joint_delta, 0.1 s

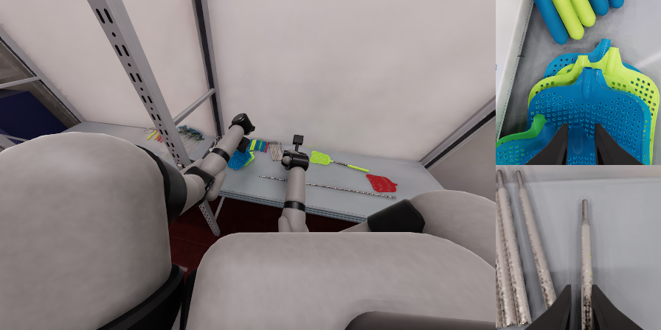R joints 16 -26 -4 -117 -29 54 2, 606 -168 31, 78 -20 -60, -26 -97 -1, 13. L joints -31 2 -22 -80 -43 74 -67, 641 95 48, 27 -18 -95, -65 -76 -4, 18. Torso joints 508. Base. Camera 64 62 530, 70 1 -72, 0 -100 -1

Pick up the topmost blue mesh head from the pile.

R510502494491500501500503 L500500500500500500500499 B500500500
